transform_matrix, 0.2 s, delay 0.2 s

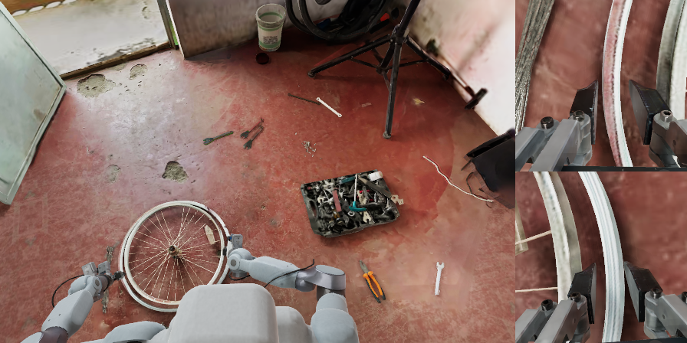R 394 88 21, 38 22 -90, 4 -97 -22, 26. L 277 589 20, 30 -2 -95, 41 -90 14, 26. Camera 52 -48 1488, 46 -1 -89, -2 -100 0
right matrix: 0.925 0.037 0.379 0.394 -0.052 -0.974 0.221 0.088 0.377 -0.224 -0.899 0.021; gripper: 0.026
left matrix: 0.863 0.405 0.301 0.277 0.430 -0.903 -0.018 0.589 0.264 0.145 -0.954 0.020; gripper: 0.026

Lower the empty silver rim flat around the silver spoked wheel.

right matrix: 0.925 0.037 0.378 0.393 -0.051 -0.974 0.221 0.082 0.377 -0.224 -0.899 0.060; gripper: 0.027
left matrix: 0.864 0.405 0.298 0.273 0.429 -0.903 -0.017 0.593 0.263 0.143 -0.954 0.059; gripper: 0.027
